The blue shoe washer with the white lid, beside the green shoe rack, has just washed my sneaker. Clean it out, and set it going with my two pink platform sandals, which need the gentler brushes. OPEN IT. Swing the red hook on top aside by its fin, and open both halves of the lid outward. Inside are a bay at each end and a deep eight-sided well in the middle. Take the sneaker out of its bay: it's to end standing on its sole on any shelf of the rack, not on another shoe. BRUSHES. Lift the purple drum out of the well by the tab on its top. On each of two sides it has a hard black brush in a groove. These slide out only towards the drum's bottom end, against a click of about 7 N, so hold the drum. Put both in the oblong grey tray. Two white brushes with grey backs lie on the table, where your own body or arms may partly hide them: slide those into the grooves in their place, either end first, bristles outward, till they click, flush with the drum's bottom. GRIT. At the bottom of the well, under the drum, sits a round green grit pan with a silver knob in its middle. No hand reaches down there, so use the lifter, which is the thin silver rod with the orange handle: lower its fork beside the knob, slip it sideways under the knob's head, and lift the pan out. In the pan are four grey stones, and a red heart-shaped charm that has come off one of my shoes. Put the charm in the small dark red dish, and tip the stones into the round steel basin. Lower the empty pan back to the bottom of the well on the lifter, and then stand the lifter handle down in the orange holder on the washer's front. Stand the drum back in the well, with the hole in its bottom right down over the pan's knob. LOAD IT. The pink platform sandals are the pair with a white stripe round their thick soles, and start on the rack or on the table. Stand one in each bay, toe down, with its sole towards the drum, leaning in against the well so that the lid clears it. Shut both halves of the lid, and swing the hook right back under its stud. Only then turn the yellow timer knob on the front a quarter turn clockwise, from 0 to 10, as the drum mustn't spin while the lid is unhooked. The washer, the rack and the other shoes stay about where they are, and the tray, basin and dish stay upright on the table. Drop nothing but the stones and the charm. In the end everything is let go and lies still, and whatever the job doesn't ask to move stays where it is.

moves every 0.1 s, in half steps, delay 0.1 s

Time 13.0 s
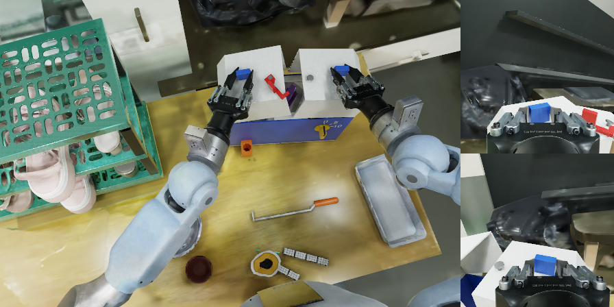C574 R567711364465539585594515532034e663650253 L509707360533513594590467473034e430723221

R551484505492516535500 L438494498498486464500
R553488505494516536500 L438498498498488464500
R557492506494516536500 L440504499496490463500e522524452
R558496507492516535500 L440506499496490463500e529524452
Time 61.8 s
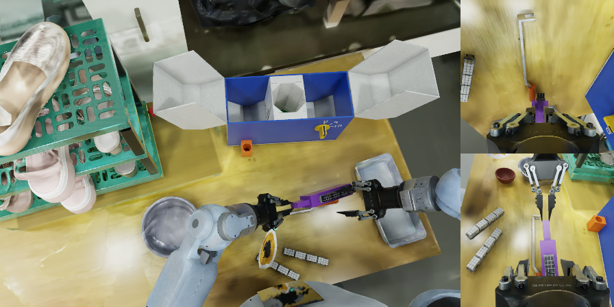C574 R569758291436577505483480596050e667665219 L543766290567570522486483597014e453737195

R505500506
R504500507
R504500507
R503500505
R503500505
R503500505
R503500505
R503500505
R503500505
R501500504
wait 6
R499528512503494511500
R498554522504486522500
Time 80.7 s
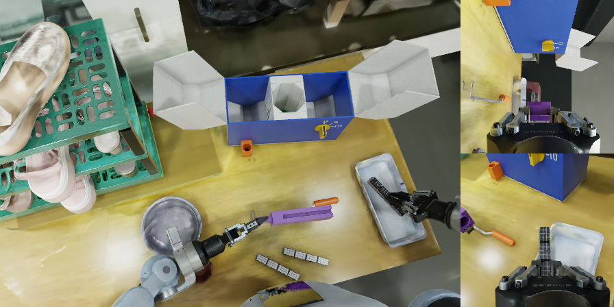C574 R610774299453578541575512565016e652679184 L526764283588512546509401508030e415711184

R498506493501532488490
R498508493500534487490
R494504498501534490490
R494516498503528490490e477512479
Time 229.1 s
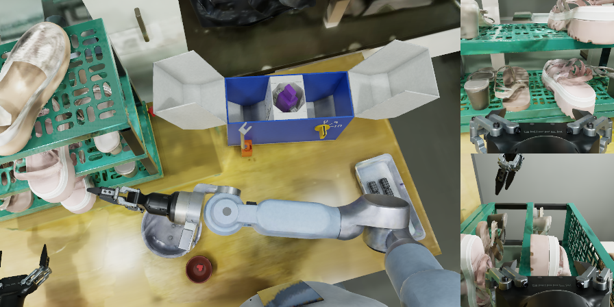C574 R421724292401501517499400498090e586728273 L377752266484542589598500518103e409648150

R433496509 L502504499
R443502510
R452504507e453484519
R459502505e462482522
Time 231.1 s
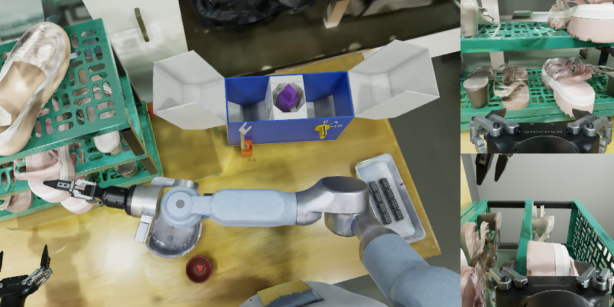C574 R400723295401501517499400498090e565721282 L377752266484542589598500518103e409648150

R500500500500500500460
R500500500500500500460
R500500500500500500460
R500502500501500498460
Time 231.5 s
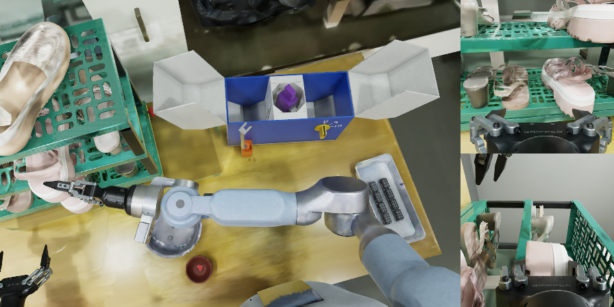C574 R400723295401501517499400498058e565721282 L377752266484542589598500518103e409648150

R500502500500500500460
R500500500500500500460
R500500500500500500460
hold
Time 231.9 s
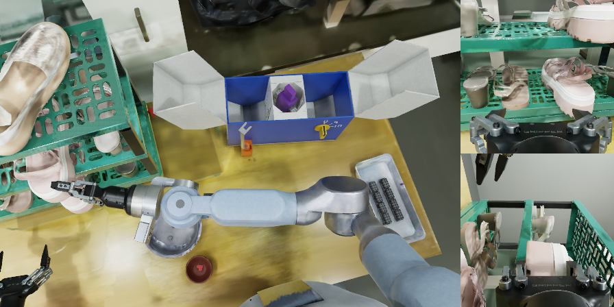C574 R400723295401501517499400498057e566721282 L377752266484542589598500518103e409648150

R504488487504498501490
R507474475508498502490
R522468454504488501490
R533462439498478501490
R536462442498478501490
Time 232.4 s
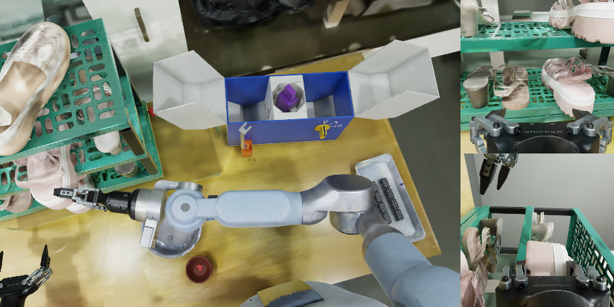C574 R404721288400503510497400497056e570720284 L377752266484542589598500518103e409648150

R537460440498478501490e538480526
R540458435495476503490e538478528
R539462439498478501490
R538464440496478499490
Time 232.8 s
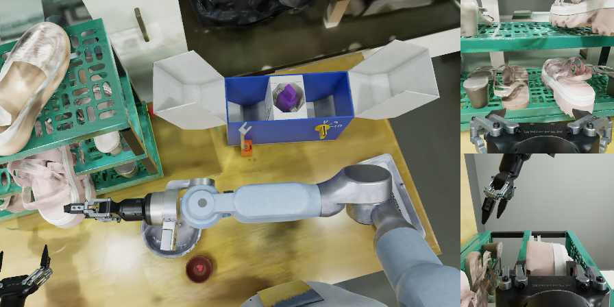C574 R412717277400504495496400500056e579717288 L377752266484542589598500518103e409648150

R542460437494476498490
R542458444496476501490
R543458448494478500490
R544460449493480496490
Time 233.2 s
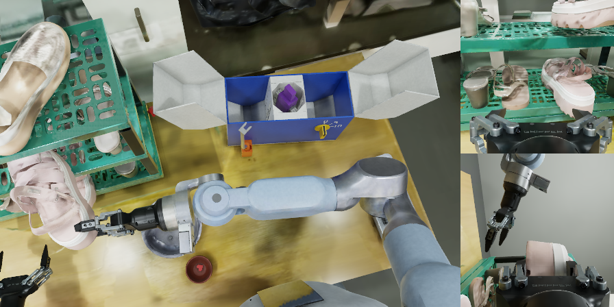C574 R421713266403507478492400505056e585713291 L377752266484542589598500518103e409648150

R544458449493480496490
R545456447491486495490
R542462450490494491490
R538464451490496493490
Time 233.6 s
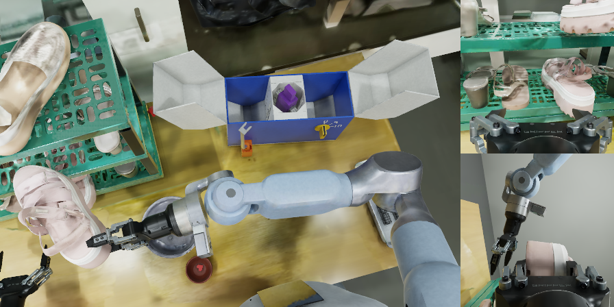C574 R431709257406513469483402511056e591711293 L377752266484542589598500518103e409648150

R528466460492496498490
R526472483490498499490
R526474495488500499490
R523476500490502499490
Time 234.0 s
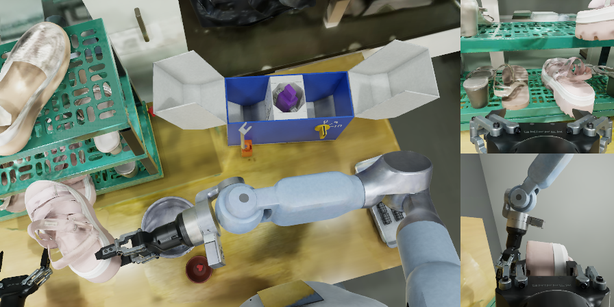C574 R436705253407514468479404518056e595710293 L377752266484542589598500518103e409648150

R518478497491500502490
R516480496493500502490
R513482498496500501490
R511482497496500501490
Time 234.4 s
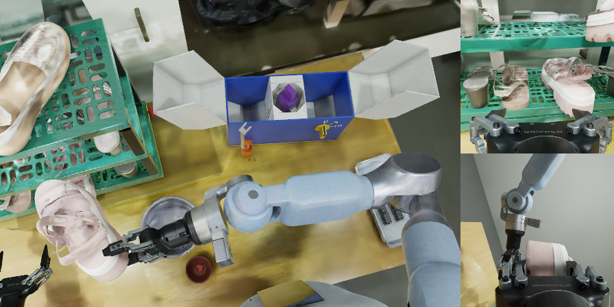C574 R440704254406514468478405523056e599710292 L377752266484542589598500518103e409648150

R511482497495500503490e510510488
R511484497495500503490e510510488
R510484495496500501490
R506484495
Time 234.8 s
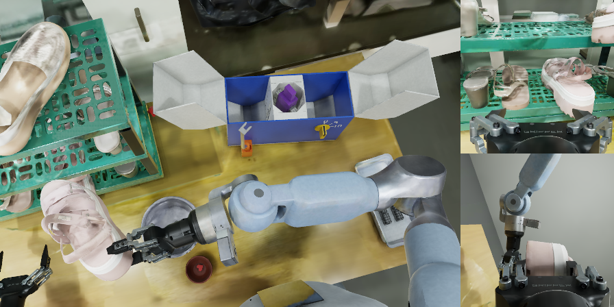C574 R442703254406514468477406527056e601711291 L377752266484542589598500518103e409648150

R501486496
R499488496
R499488496
R499488496
R499488496
R499488496
R501490496
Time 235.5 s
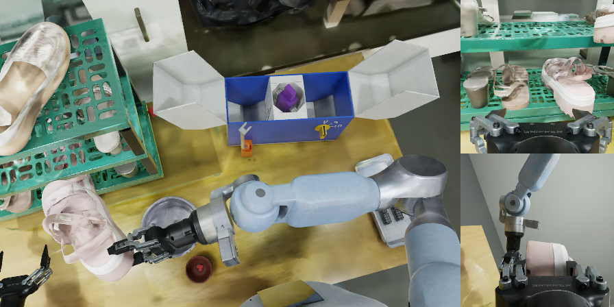C574 R442702254406514468477406527056e601711291 L377752266484542589598500518103e409648150

R501494498
R501496498
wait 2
R524484509488502499490 L507490498493502508500
R550472521478504496490 L513478498487506517500
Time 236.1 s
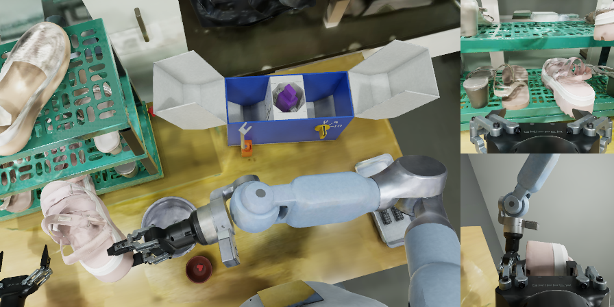C574 R444700254406512467477408531056e604710290 L378753266484544588599503517103e410647149

R557474527479504492490 L516468501489508517500
R556472523478504491490 L516468503488510519500
R558470523477504493490e559490478 L516470501486510521500
R556472523479504494490e555492475 L516468503488508519500
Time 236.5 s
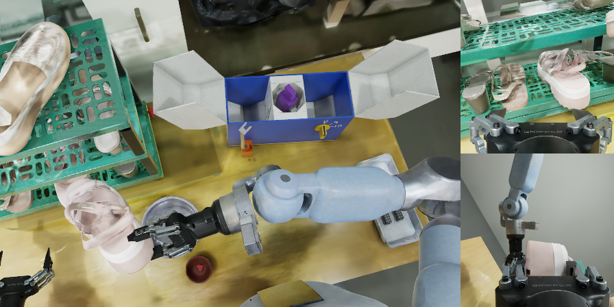C574 R455694259406513468473416547056e615707288 L381748265483552584598518509103e414643144

R555472525477504493490 L518468501489508517500
R559470526475504493490 L519470499488510519500
R555474527479504492490 L516468501488510519500
R555474527481506494490 L514472502489508517500
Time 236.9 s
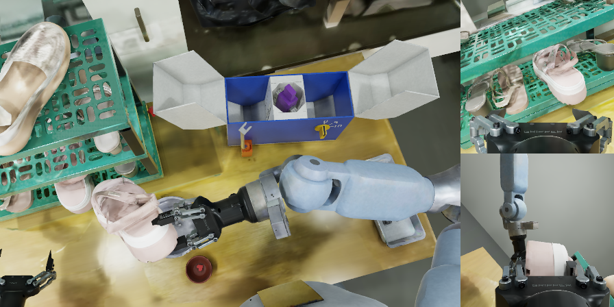C574 R467689265406512469470427561056e627703283 L384743264481557580595532500103e418639141

R556472529481508494490 L513472504489510517500
R557472532481508494490 L516474503488510519500
R536482519488504497490e532490476 L512480503492506512500e506478502
R536484521488506497490e531490474 L512484503493508510500e503480505
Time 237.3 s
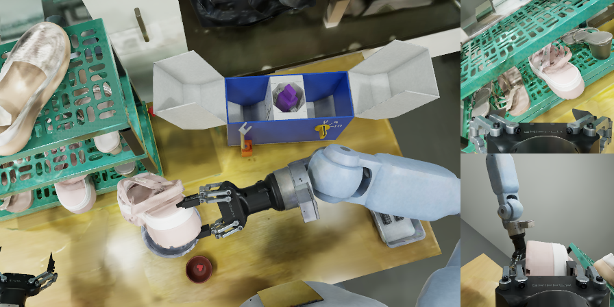C574 R477683271405512472471436571056e638696278 L387739265479561576590542492103e420636140

R546476526483510495490 L508486500489510516500
R556474535483512493490 L512482503489512517500
R536482521488506497490 L510486503493508510500
R534484525490508497490 L507486504493508510500
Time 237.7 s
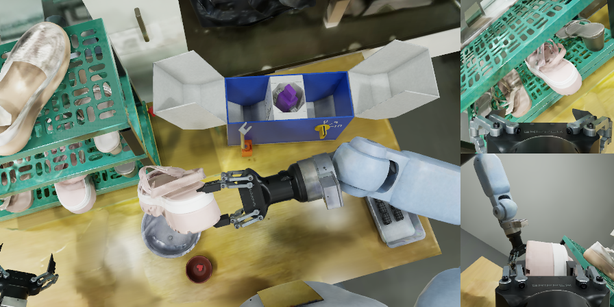C574 R486678276403512477474445580056e646690272 L388737265477565573585550482103e421633140

R547480533485512495490 L508486502489512516500
R555476541485514495490 L513482506489512517500
R534484525490508497490e527472471 L509486505493508510500
R534484527490510497490e526470470 L511488505495510511500
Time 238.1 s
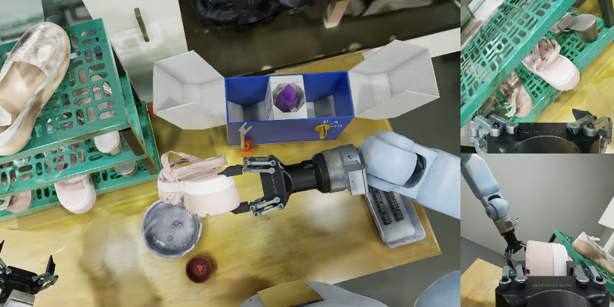C574 R495674283402512484480454586056e654680266 L390735265476568570578556473103e421631141

R546478535485514495490 L505490504491512516500
R553476545485516494490 L509490505489514516500
R533486529490510497490 L507492506493510510500
R533488529490510497490 L507494506493510510500
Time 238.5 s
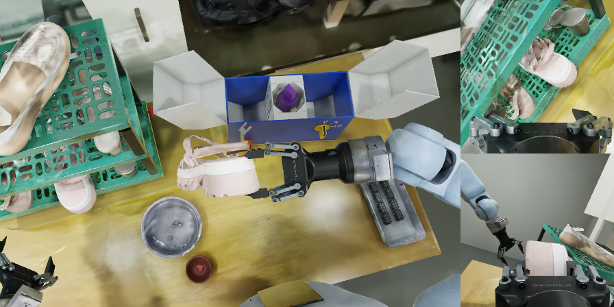C574 R503669290401514491487463592056e661669258 L390733266474570567570561463103e421629141

R547482539485514495490 L509494505490514514500
R555478548485518494490 L510492507491516516500
R536486534490512497490 L508494507495510511500e494484513
R533488535492512498490 L508496507493510510500e494484515
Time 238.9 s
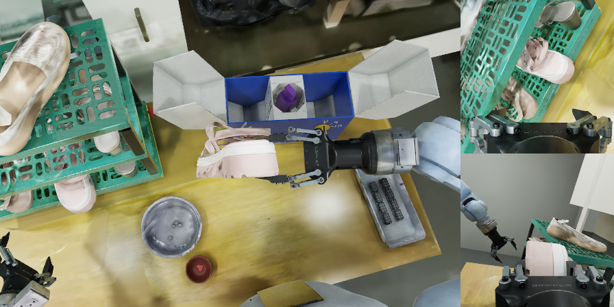C574 R512666296401516499495472596056e665654250 L391733266473571565560565454103e420628143

R545482545487518496490 L508494509489516516500
R550482550487520494490 L510492509489516516500
R549482552489522495490 L510494509489516517500
R551482555487526494490e489406445 L512496510486518519500
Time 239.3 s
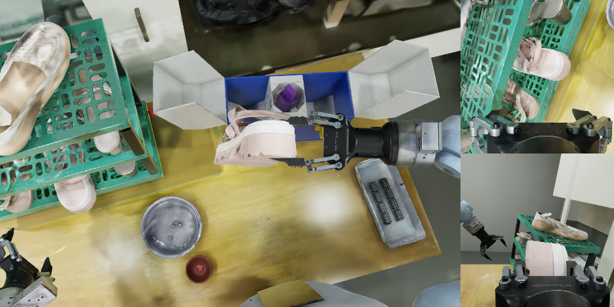C574 R520663305403520510507482598056e665639241 L392732267471573561547567442103e418626146

R545484547491522495490e489424453 L512498510489516516500
R543488546491522495490 L509498511491518516500
R549486552487524496490 L509500511490520518500
R544486549489522495490 L509500511492518514500
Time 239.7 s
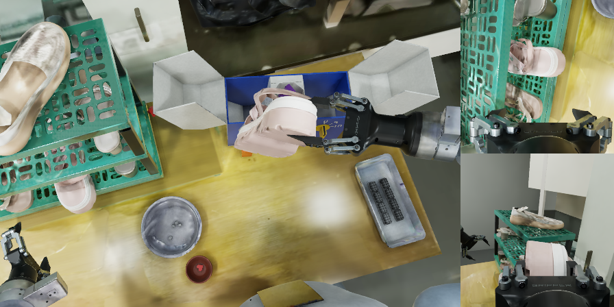C574 R530660315406525525523491597056e663627232 L393732269469574559530567432103e415625149

R543488550491522495490 L510502509492518514500
R549488554489526495490 L507504511490520518500
R544488549491522495490 L510506509492516514500
R538490547493524494490 L511506512491520516500
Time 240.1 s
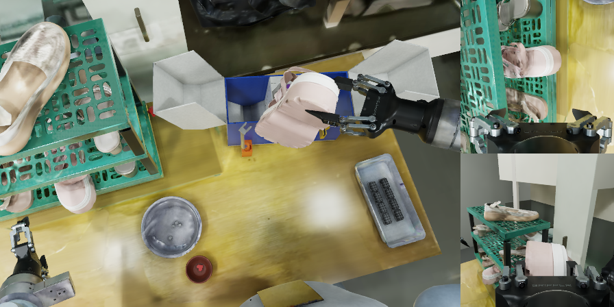C574 R538659324412531537538497592056e661621226 L394733270468575558514565425103e413624153

R542494554492534493490 L508506515487526521500
R542498556492536493490 L510510515487528523500e481492536
R537502551492534493490 L510510515487528523500e481494536
R535510550492534491490 L513516514487528523500
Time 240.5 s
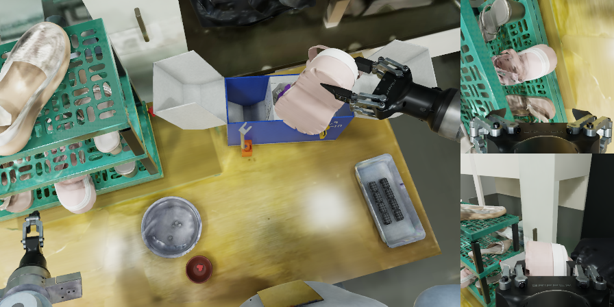C574 R547659336426538556561501579056e659616224 L395735273466575557488557419103e409624159

R531516549492534491490 L513518519491528522500
R525520543496534493490 L513522519491528522500
R520522539498534493490 L512522516489528522500
R514524536498534493490 L508522515491528522500
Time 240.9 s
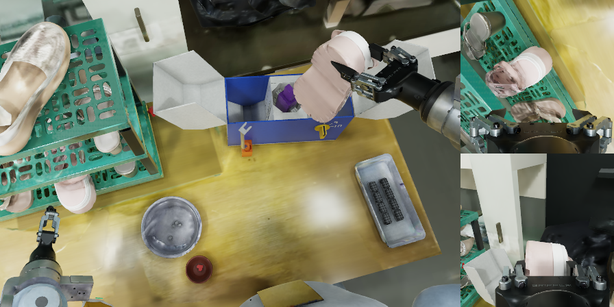C574 R554663346447544572580499560056e657612229 L397739277466573560461547421103e405626165

R513524535500534494490 L508522515491528522500
R513528535500534494490 L510530515493528523500
R512532537498534493490 L509530519496530522500
R511532539498534493490 L510536515496530522500
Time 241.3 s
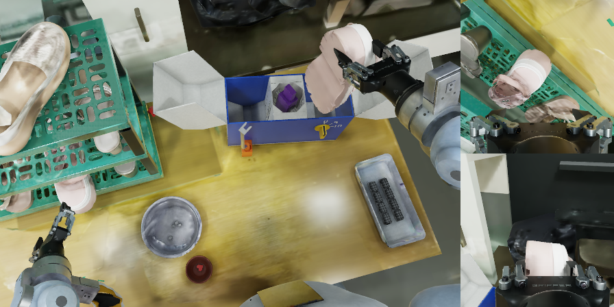C574 R558668354470547583593496536056e650605242 L398744281467569564438535430103e401631170

R513530539498534491490 L508536517498528522500
R515528542498536491490 L509538513496528522500
R511522541500532494490e423466586 L505534510496526522500
R504514528501520496490e458492558 L503524505496516513500
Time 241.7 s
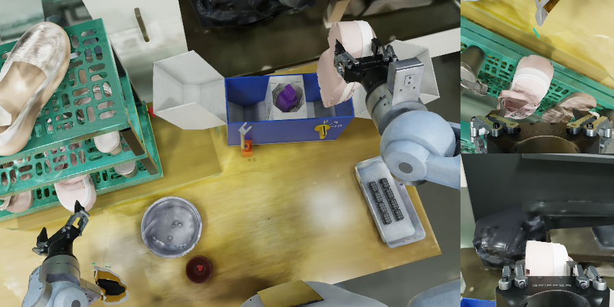C574 R562675361495549587599490511056e637594257 L400750285470565570419521445103e398636174

R500504515501506498490 L505524506497516512500
R498496508 L505520512500520515500
R500494508 L506522508498516514500
R500494506 L503516503498508508500
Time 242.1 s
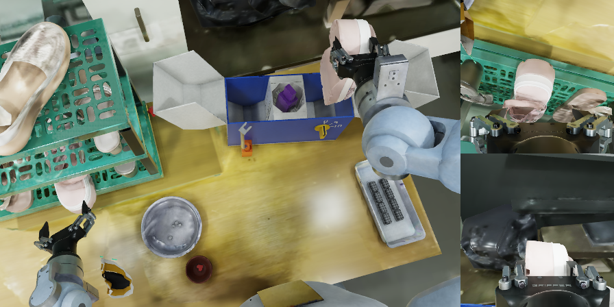C574 R562676362498550587599490508056e633594263 L400754286472563573412512455103e397640176

R500494506 L503512503498508506500
R500494506e509510505 L503510505500510508500
R500494506e511512505 L503512505498510506500
R498496506 L503512503498510506500
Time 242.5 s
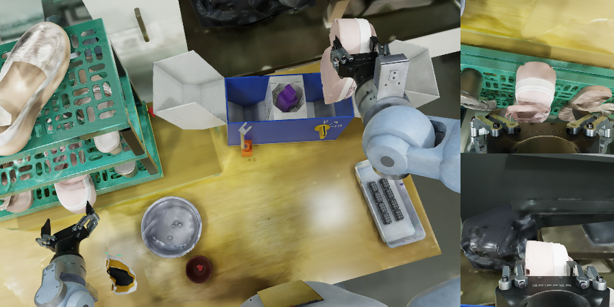C574 R562676362498550587599490508056e634595263 L401756287474562574409508460103e396643177

R498494506 L500510506500510508500
R500494506 L505512506498510508500
R500494506 L502510501499506504500
R500494506
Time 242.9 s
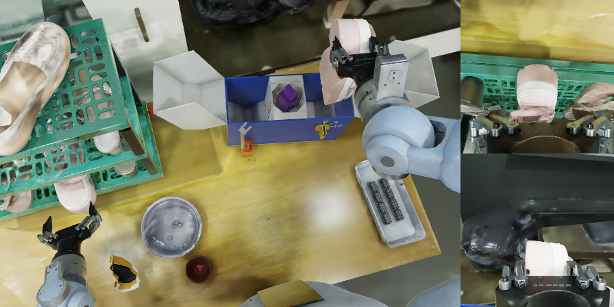C574 R562676362498550587599490508056e634595263 L401758289475561575406504466103e396645177

R500494506
R500494506
R500494506
R501496504
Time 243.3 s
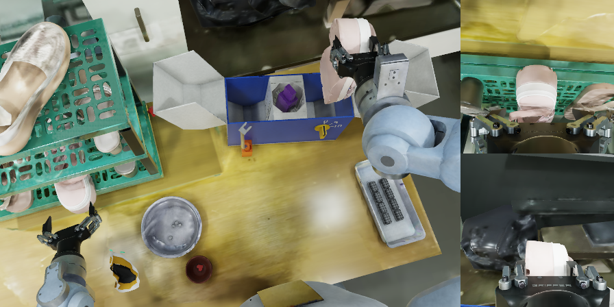C574 R562675363498549587599490508056e634595264 L401758288475561575406504466103e396645177

hold
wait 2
R499530502504500501490 L496514520
R499558502 L491528537500498500500
R502586492501500498490 L484530547
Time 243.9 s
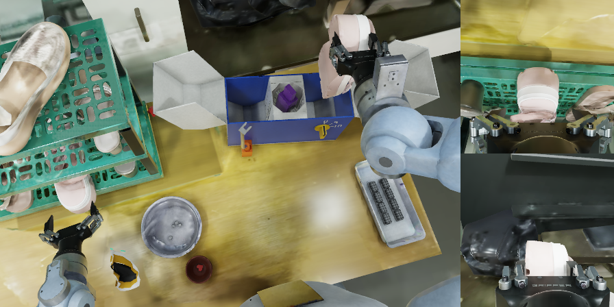C574 R562680364497546589599490508056e633596267 L401762291476562575406504466103e395650178

R502582494 L480528546
R500584494e476528560 L478530546
R500580494e478536560 L478530546
R495578494499500498490 L478530546
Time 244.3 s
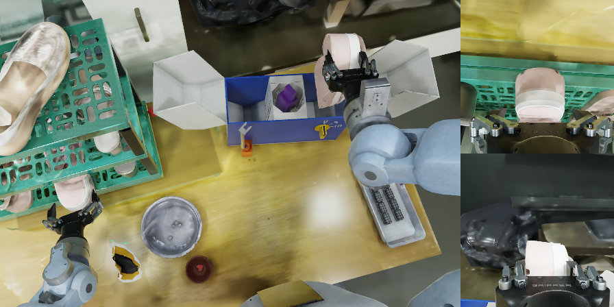C574 R562695363497546589599490508056e627601279 L398769300475562575406504466103e394661182

R492574498500500494490 L478530548
R490576497498500493490e469550564 L478528546
R490574497498500493490e480564561 L483514528
R490576497 L491500510
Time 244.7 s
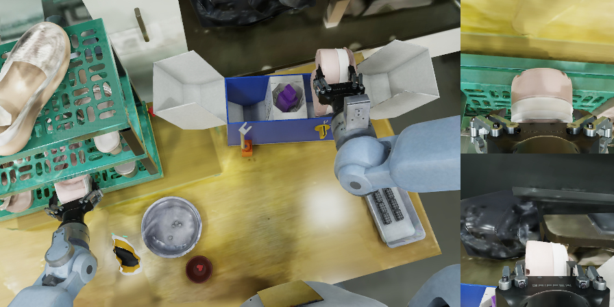C574 R560709363499545589599485508056e619608291 L395775308475561575406504466103e395670185

R490570497499500496490 L497496503
R494544498 L499496504
R496536499499502496490e505548525 L499496504
R496534501e512556522 L499496504
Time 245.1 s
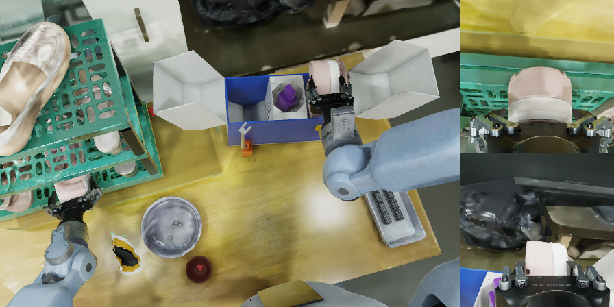C574 R558719363501545590598482508056e614617299 L395775308475561575406504465103e395671185

R495540496 L499496504
R494528498499500498490
R496522499
R496516499e510532509
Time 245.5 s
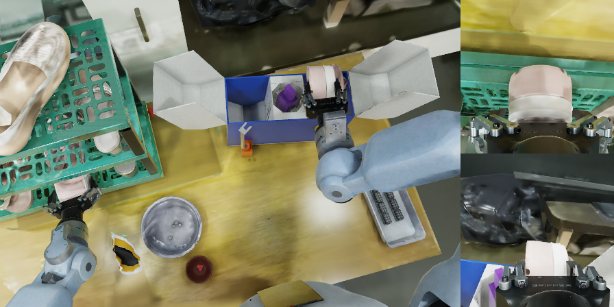C574 R557725363502546589598481508056e615624302 L395774308475561575406504466103e395671185

R498516499e517536507
R501516498501500498490
R499514498
R497514497
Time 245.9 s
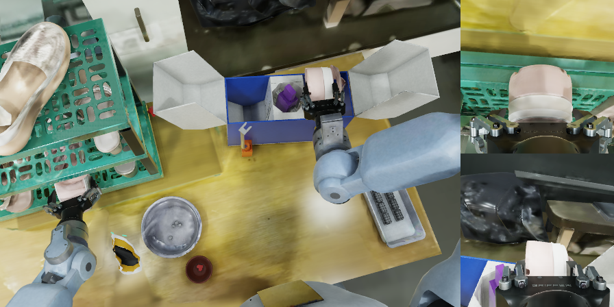C574 R557728363502545589598480508056e615629304 L395774308475561575406504465103e395671185

R499514498e510524503
R500508500e515522500
R502506499
hold
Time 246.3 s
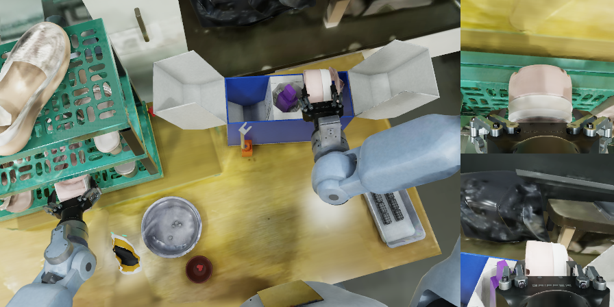C574 R556729363502545589598480508056e616631304 L395774308475561575406504465103e395671185

hold
hold
R501500498498500499519 L500500500500498500460
R501500498498500499519 L500500500500498500460
R500500500500500500516 L502500501500500500460
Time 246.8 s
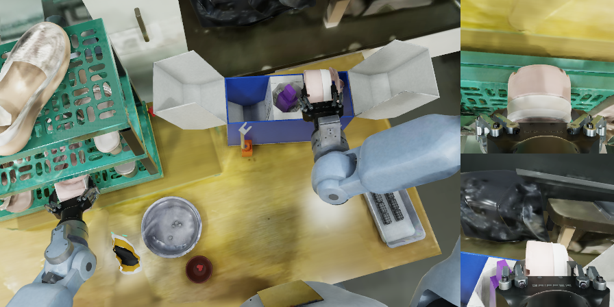C574 R556729363502545589598480508070e616631304 L395774308474561575406503465082e395671185

R501502498498500499505 L501500498500500500460
R501502496 L502500499500500500460
L502500499500500500460
R501504496
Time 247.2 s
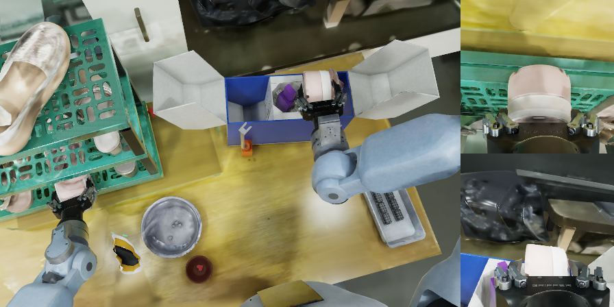C574 R556729363502545589598480508074e618630303 L395774308474561575407503465082e395669185

R500490471494494498500 L511486476494500498490
R498478443490486497500 L521472452491500495490
R496472428488480499500 L525462443489500495490
R497482447490486499500e551480463 L520472462492500498490
R504490459491492503500e548492464 L524476461494502498490
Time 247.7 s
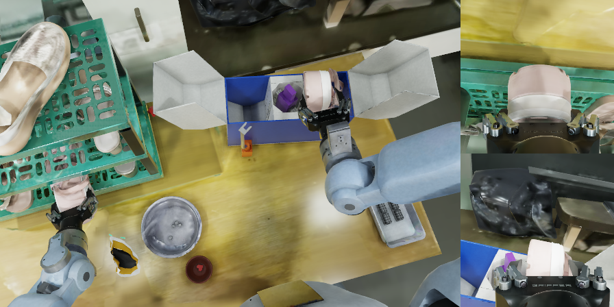C574 R556724353494551586596479519074e626626296 L398769298475567570407503464082e394660181

R505494462489492509500 L526476447491500495490
R509496457488492511500 L527474437489500495490
R507498469492496506500 L523478459494500498490
R506504479493500510500 L525478459493498496490
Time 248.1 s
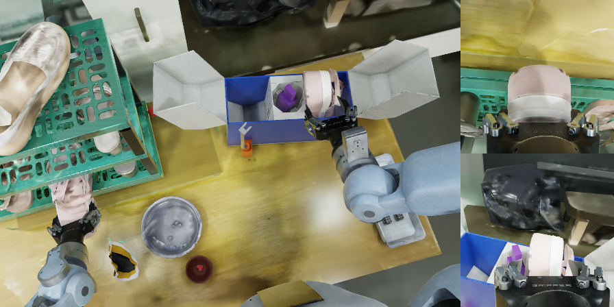C574 R557722347486555582596486525074e637626287 L403765288476572565407503463082e395649178

R506510485490504518500 L527472450487498494490
R515514486489506522500 L527464443485498494490
R509508490493504517500 L523470465493498496490
R511510491494506515500 L524466469491498495490
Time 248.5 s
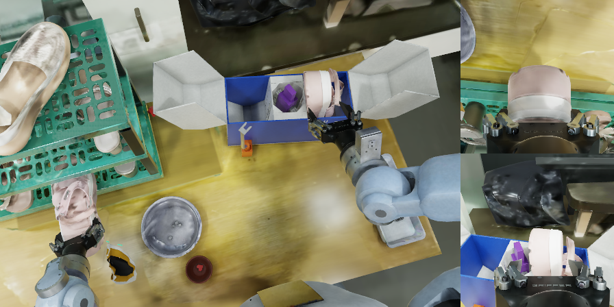C574 R559724345481557580597500523074e646629280 L408760277478579558408503461082e398638175

R510514488490506520500 L529462459485496494490e519436493
R514518487489506522500 L528450456485496494490e523426492
R511510491494504515500 L523466471489498495490
R513512491492504514500e536534454 L524464474489496495490
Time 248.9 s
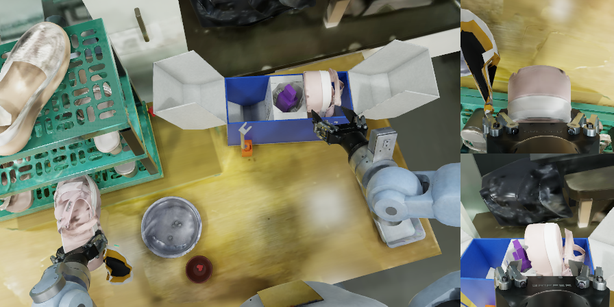C574 R560726344476558578597514519074e654636271 L413754268481586548410504457082e401627172

R511514491490504520500 L529452467485492494490
R517516492489508522500 L531442465483492493490
R512512495494506515500 L522458483491496495490
R510510495493504517500 L525458499494496492490
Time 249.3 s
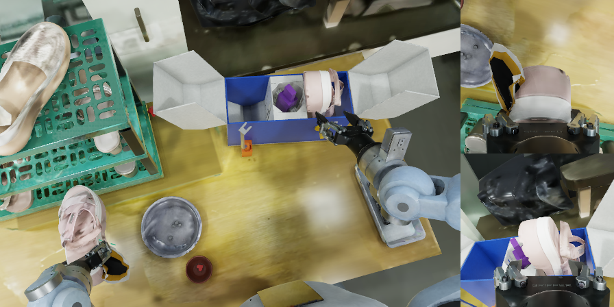C574 R563728343471559576595527515074e661646258 L419745261483592537412503452082e405621169

R511514491490504520500 L540452497491490483490
R517514492489508524500 L546438507492490483490
R514512494491508524500 L544440513492492483490e507488496
R514508496493508525500 L547442518493492481490e501494502
